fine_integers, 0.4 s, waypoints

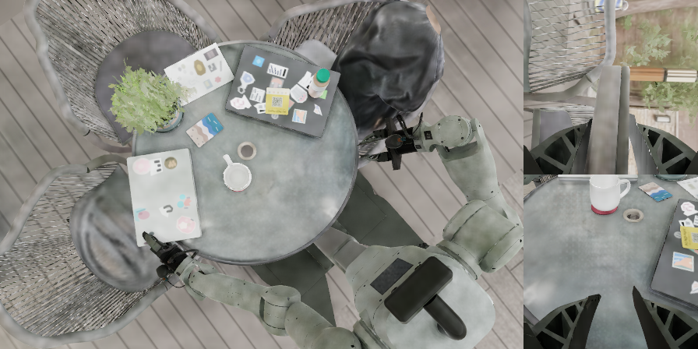R 273 -226 188, 42 61 -67, 82 -57 0, 35. L 546 474 18, 98 17 -13, 12 2 99, 28. Camera 378 86 1230, 4 -4 -100, -68 -74 0
27318,-22612,18799,-22835,-11925,-10082,3469,54551,47383,1818,12058,14390,12659,2766

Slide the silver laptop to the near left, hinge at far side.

27312,-22613,18797,-22835,-11943,-10086,3558,50075,49113,2126,11107,14622,13709,448
